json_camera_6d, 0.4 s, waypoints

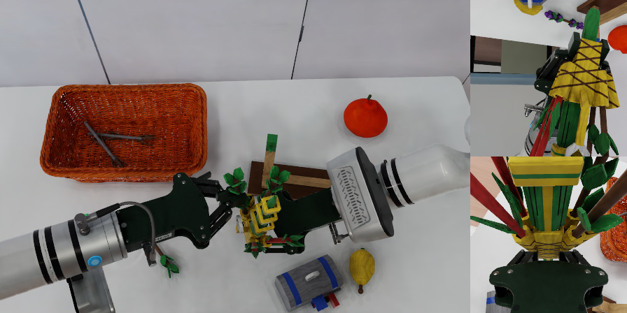R 26 109 624, -80 37 48, -24 -92 30, 24. L 1 47 522, 91 -26 31, -39 -80 46, 6. Camera 764, 0 -50 -87
{"right": {"position": [0.026, 0.109, 0.624], "rotation": [-0.551, -0.125, -0.825, -0.244, -0.921, 0.303], "gripper": 0.024}, "left": {"position": [0.001, 0.047, 0.522], "rotation": [-0.127, 0.538, 0.833, -0.386, -0.801, 0.458], "gripper": 0.006}}

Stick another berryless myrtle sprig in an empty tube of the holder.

{"right": {"position": [0.026, 0.108, 0.624], "rotation": [-0.551, -0.127, -0.825, -0.243, -0.921, 0.304], "gripper": 0.000}, "left": {"position": [0.002, 0.051, 0.529], "rotation": [-0.115, 0.546, 0.830, -0.385, -0.794, 0.469], "gripper": 0.000}}
